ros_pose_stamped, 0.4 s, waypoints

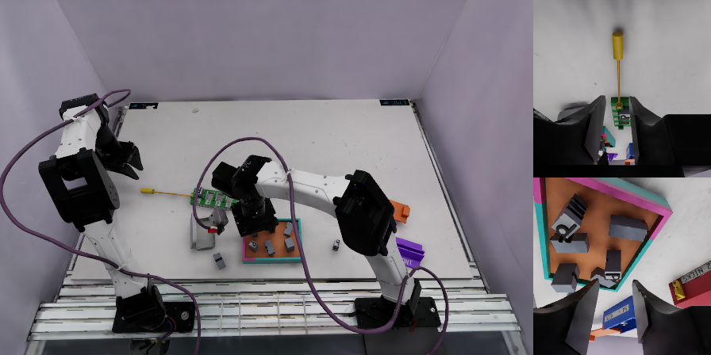R 226 16 83, 0 1 -100, 94 34 1, 39. L 382 400 116, 1 0 -100, 98 -19 0, 30. Camera -172 7 881, 56 1 -83, -2 -100 -2
right_pose: {position: {x: 0.2257, y: 0.0161, z: 0.0830}, orientation: {x: -0.575, y: -0.818, z: -0.007, w: 0.003}}
right_gripper: {position: 0.0385}
left_pose: {position: {x: 0.3823, y: 0.4005, z: 0.1155}, orientation: {x: 0.771, y: 0.637, z: 0.003, w: 0.000}}
left_gripper: {position: 0.0299}

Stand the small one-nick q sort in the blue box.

right_pose: {position: {x: 0.2223, y: 0.0142, z: 0.0622}, orientation: {x: -0.564, y: -0.826, z: -0.002, w: 0.001}}
right_gripper: {position: 0.0378}
left_pose: {position: {x: 0.3824, y: 0.4005, z: 0.1155}, orientation: {x: 0.771, y: 0.637, z: 0.004, w: 0.000}}
left_gripper: {position: 0.0304}
